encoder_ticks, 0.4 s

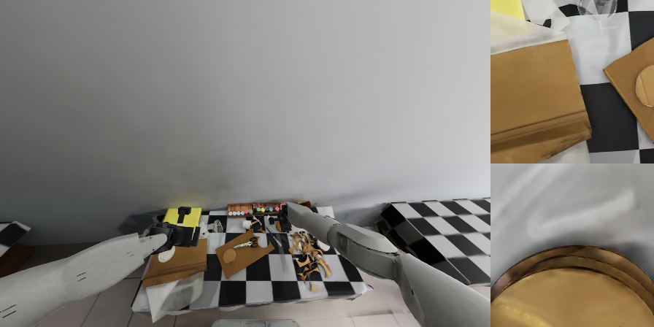R joints -47 -21 87 38 6 -13 49, 616 -204 14, 1 0 -100, 100 8 1, 75. L joints 16 80 -47 -131 109 29 -53, 409 304 364, 42 -2 -91, -7 -100 -1, 89. Torso joints -378. Base. Camera 156 60 973, 77 0 -64, 0 -100 0
1510,1807,3039,2477,2120,1899,2607,75,2225,2959,1508,561,3287,2376,1450,89,-378,0,0,2048

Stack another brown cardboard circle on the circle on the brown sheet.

1508,1719,3006,2632,2082,1886,2630,71,2225,2959,1508,561,3287,2376,1450,90,-378,0,0,2048
